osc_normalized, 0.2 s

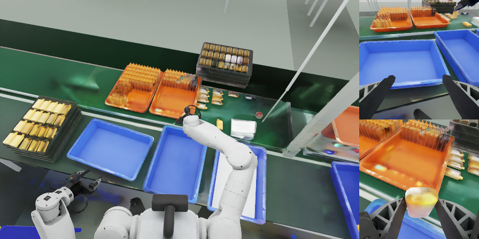R 669 -65 224, 73 11 -68, 22 -97 8, 41. L 257 398 255, 75 -34 -56, -39 -92 3, 82. Camera -94 -21 1285, 57 0 -82, 3 -100 3

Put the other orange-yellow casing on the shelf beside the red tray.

[0.001, -0.084, 0.022, 0.014, 0.000, -0.036, 0.70, 0.000, 0.000, 0.000, 0.000, 0.000, 0.000, -1.00]
